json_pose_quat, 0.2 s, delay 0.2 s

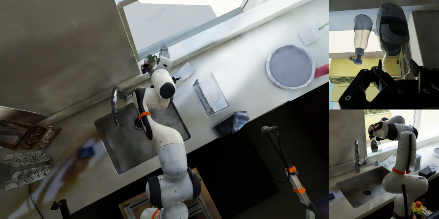R 802 -299 311, 73 -6 -68, 7 100 -1, 65. Camera 384 -181 1332, 13 -6 -99, -44 -90 0
{"arm": {"position": [0.802, -0.299, 0.311], "rotation": [0.397, 0.032, 0.917, -0.017], "gripper": 0.065}}

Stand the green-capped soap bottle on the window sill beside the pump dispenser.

{"arm": {"position": [0.862, -0.305, 0.276], "rotation": [0.406, 0.024, 0.913, -0.003], "gripper": 0.025}}
